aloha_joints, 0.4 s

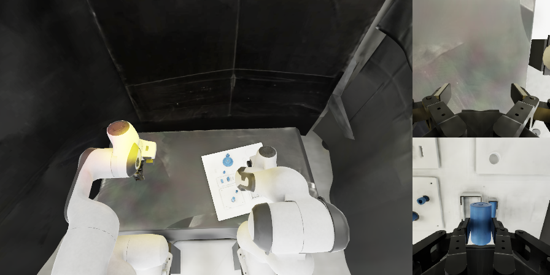R joints -20 -15 15 -170 1 149 -64, 292 -295 86, -11 -4 -99, 21 -98 2, 30. L joints 0 -41 -1 -153 1 112 45, 331 248 311, 1 2 -100, -100 3 -1, 85. Camera -85 -27 1222, 52 -1 -85, -5 -100 -2
[-0.006, -0.722, -0.018, -2.665, 0.010, 1.952, 0.789, 1.00, -0.345, -0.265, 0.256, -2.966, 0.014, 2.599, -1.110, 0.36]

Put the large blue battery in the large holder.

[-0.006, -0.722, -0.018, -2.665, 0.010, 1.952, 0.789, 1.00, -0.328, -0.199, 0.278, -2.952, 0.038, 2.601, -1.074, 0.00]
